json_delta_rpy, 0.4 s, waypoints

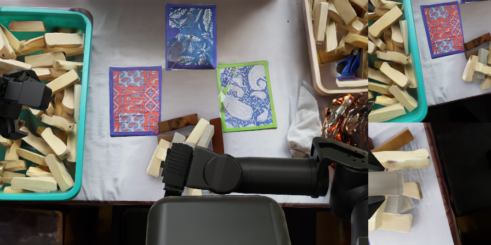R 226 39 94, 5 -3 -100, 24 97 -1, 32. L 344 366 262, -5 -25 -97, -98 18 0, 107. Camera 146 33 1171, 19 0 -98, 0 -100 0

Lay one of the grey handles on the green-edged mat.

{"right": {"position": {"x": 3.2, "y": 1.3, "z": 56.8}, "rotation": {"roll": 0.2, "pitch": -0.2, "yaw": -0.3}, "grip": 0.00}, "left": {"position": {"x": -0.2, "y": -0.2, "z": -0.1}}}
